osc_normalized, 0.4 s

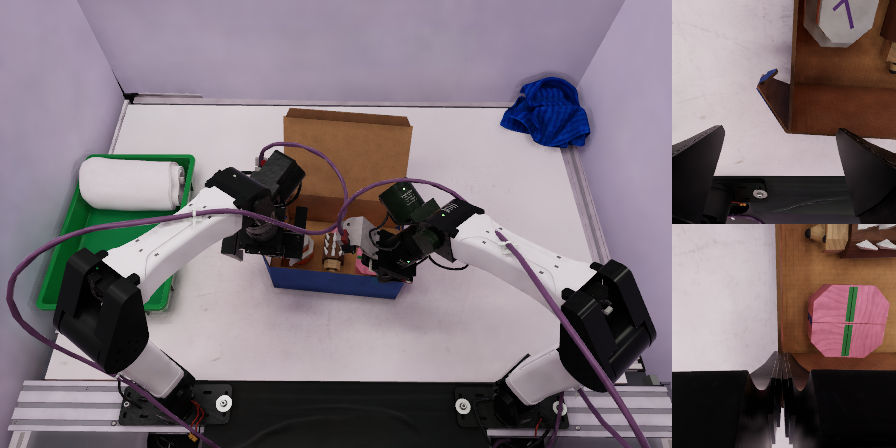R 218 -71 98, 4 54 -84, 100 -10 -1, 2. L 252 149 119, 31 2 -95, -8 -100 -5, 92. Camera -178 9 943, 52 1 -85, 1 -100 0

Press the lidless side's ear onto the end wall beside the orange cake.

[0.002, 0.001, 0.000, 0.000, 0.000, 0.000, 1.00, 0.001, 0.003, -0.006, 0.002, 0.001, -0.004, -1.00]
